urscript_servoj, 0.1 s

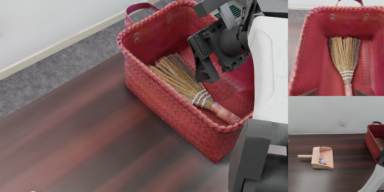R joints -21 128 133 -68 -33 -43, 490 -115 185, 55 37 -75, 52 -85 -3, 74. Camera -21 142 777, 62 -13 -78, -21 -98 0
servoj([-0.3634, 2.2321, 2.3226, -1.1857, -0.5719, -0.7562])
rq_move(1)

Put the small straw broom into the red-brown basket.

servoj([-0.3637, 2.1718, 2.3202, -1.1792, -0.5967, -0.7363])
